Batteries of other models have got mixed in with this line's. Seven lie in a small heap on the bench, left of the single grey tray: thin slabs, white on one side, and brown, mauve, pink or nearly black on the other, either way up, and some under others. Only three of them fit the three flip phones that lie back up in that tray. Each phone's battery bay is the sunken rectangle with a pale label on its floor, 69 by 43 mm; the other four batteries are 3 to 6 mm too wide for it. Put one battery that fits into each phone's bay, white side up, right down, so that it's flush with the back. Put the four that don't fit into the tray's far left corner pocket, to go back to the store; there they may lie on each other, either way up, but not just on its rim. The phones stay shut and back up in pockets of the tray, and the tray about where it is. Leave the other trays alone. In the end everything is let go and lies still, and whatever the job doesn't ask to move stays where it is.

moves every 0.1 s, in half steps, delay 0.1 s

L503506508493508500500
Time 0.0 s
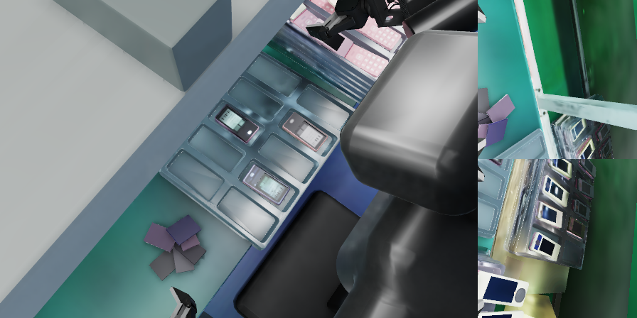C572 R537684394425558532539498592107e622679318 L458686244450560563579501562107e558649170

L505512516483514500500
L511522532470524500487
L511524542464534502487e362488445
L511524549460540503480e331490457
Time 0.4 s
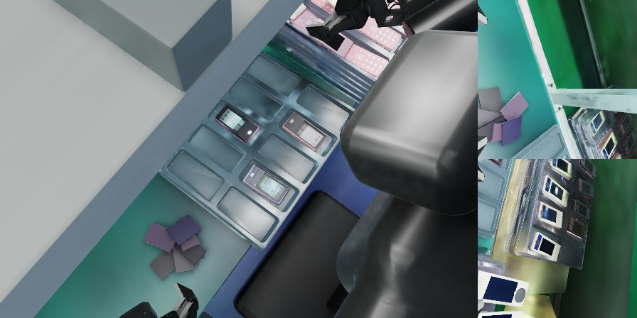C572 R537684394425558532539498592107e622679318 L460690247457569558585509552101e546648166

L513528548457540502488
L512524553458540504484
L509522553458540504489
L504520552459540505483e289480572
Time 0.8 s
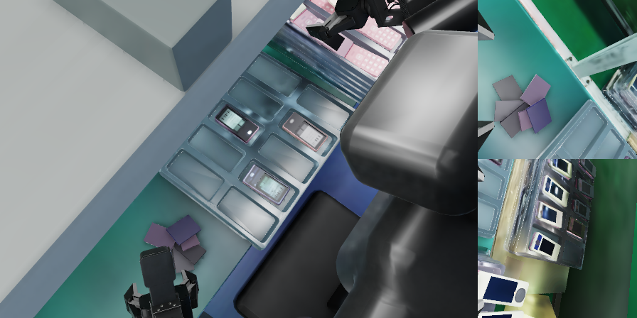C572 R537684394425558532539498592107e622679318 L464697255472586542595520523081e512648164

L497520552460540507488e279432592
L491524544453540507488e284406621
L487528540446544508493e294396658
L486534538437548509500e304386696
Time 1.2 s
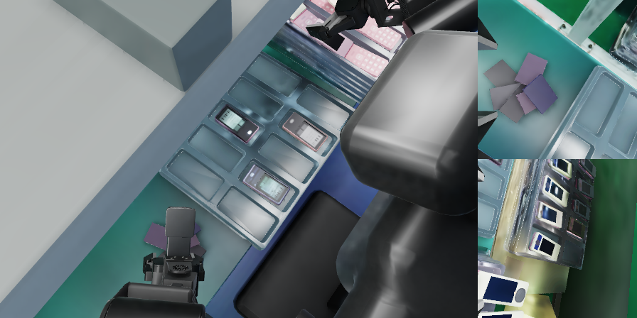C572 R537684394425558532539498592107e622679318 L468703265481593532598521498065e481645177

L482542533425554513500e311362738
L473548530416560518500e328352778
L460552527407568522500e351338813
L444554522400574530500e384328840
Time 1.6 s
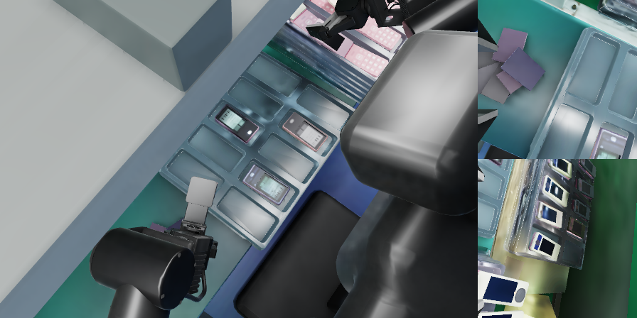C572 R537684394425558532539498592107e622679318 L477709275492597521597512478062e465641198

L425554516396576538500e427326854
L408552511397576542500e475332848
L395544513405572546500e527342831
L396526515424558542500e559368767
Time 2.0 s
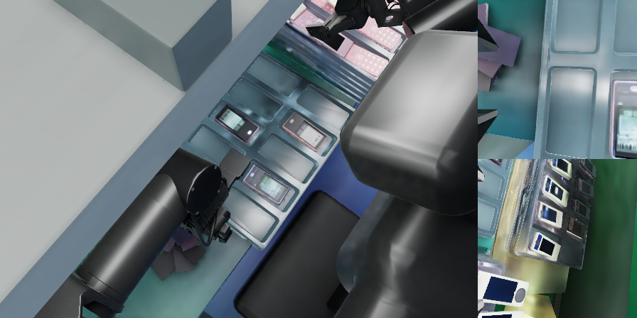C572 R537684394425558532539498592107e622679318 L482720281494599486582497444062e455629236

L414510522448544534500e573408692
L450496520480522520500
L486498505496506505500
hold
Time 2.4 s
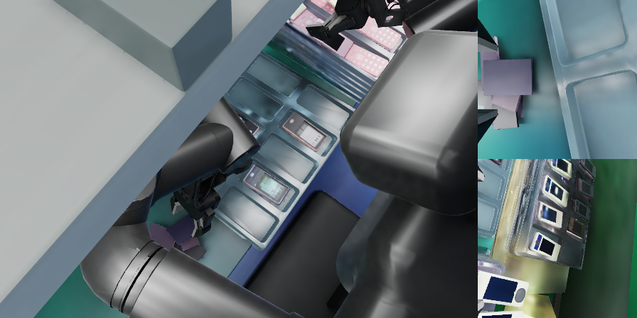C572 R537684394425558532539498592107e622679318 L471723284472588463568491427062e464615268

hold
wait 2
L499508498
L496518495
L494526492498500501500
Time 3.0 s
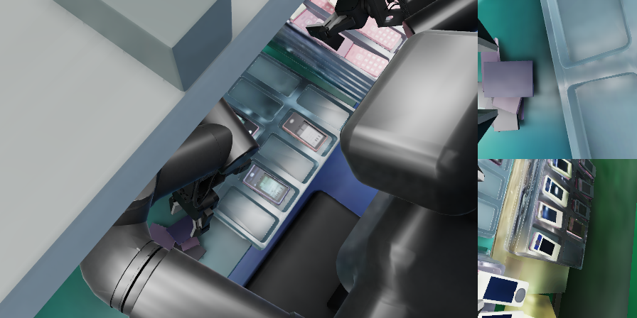C572 R537684394425558532539498592107e622679318 L470724284472589463568491427062e464615268

L494530492
L497532492500500503500
L497532492
L497528490
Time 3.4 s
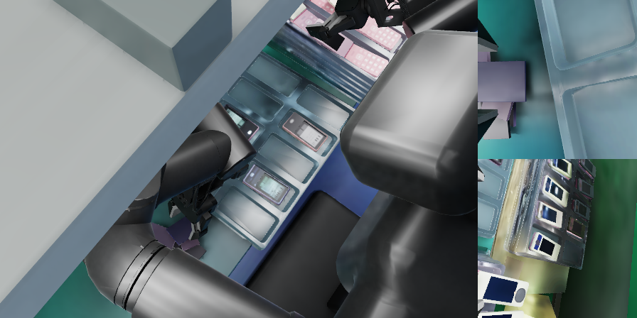C572 R537684394425558532539498592107e622679318 L469730283471588463568492427062e465618268

L496522491
L497514492
L496510495
L498506497500498500492
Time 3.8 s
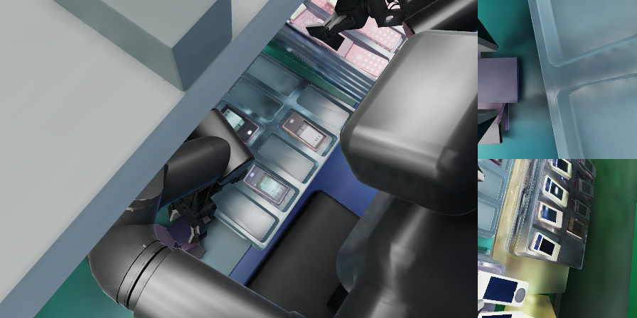C572 R537684394425558532539498592107e622679318 L468733281470588463568492427062e465621268

L500502497498498501492
L502502499500498500482
L501502502500500500486
L501500502500500500491
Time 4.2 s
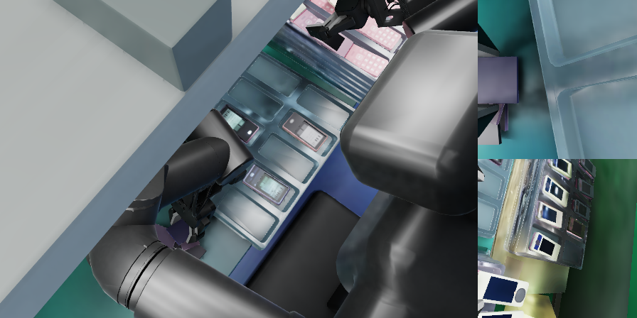C572 R537684394425558532539498592107e622679318 L468734281470588462568492427050e465622268

L500500500500500500494
L500496500500500500494
L500492500500500500494
L500478500500500500504
L498466501
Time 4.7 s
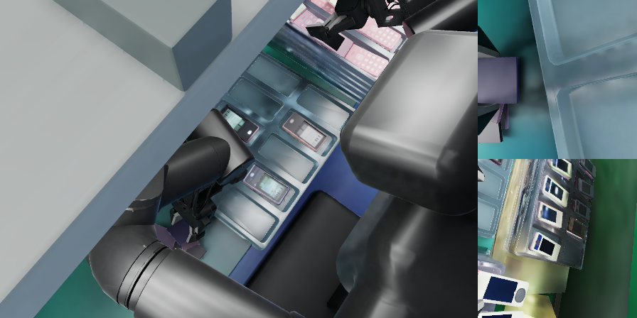C572 R537684394425558532539498592107e622679318 L468733281471588462568491427049e465621268

L497454502
L495448504
L495466504
L497486502
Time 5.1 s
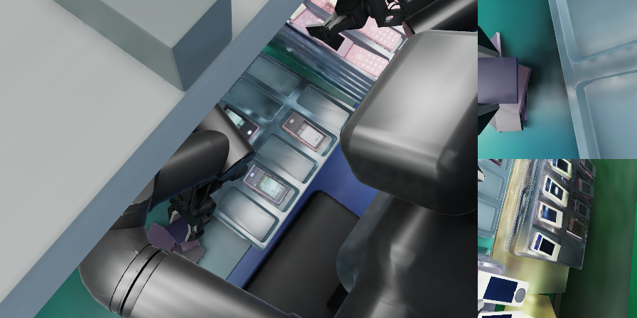C572 R537684394425558532539498592107e622679318 L468725281471588462568491427049e463616267

Le502490503
Le502490503
L494498502
hold
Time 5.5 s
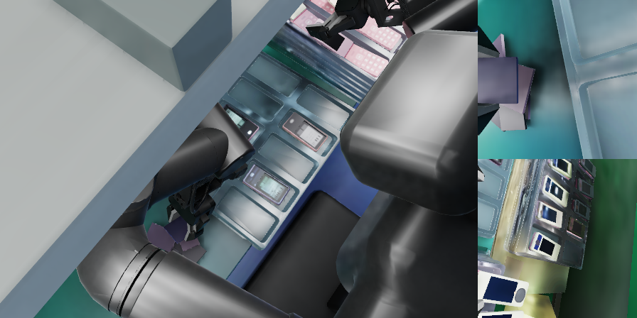C572 R537684394425558532539498592107e622679318 L468724281471588462568492427049e463614267

hold
hold
hold
hold
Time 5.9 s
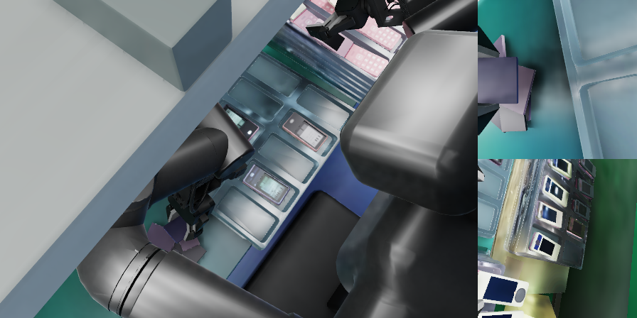C572 R537684394425558532539498592107e622679318 L468724281470588462568492427049e463614267

hold
L507500502503490500500
L514498505507478502500
L526500508513462500500
L536502511516452501500e490536473
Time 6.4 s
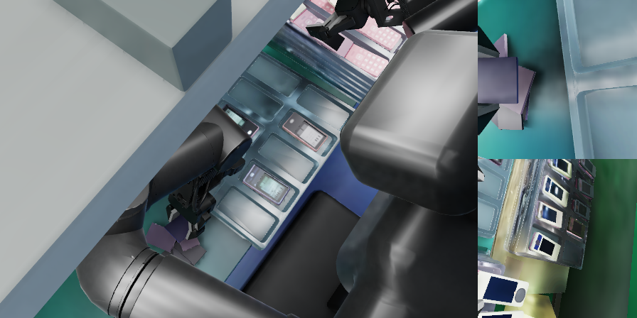C572 R537684394425558532539498592107e622679318 L469723282473588462576495435049e462616266

L538504511517446500500e491514482
L529500519518444504500
L520498517518444504500
L514500515516446505500
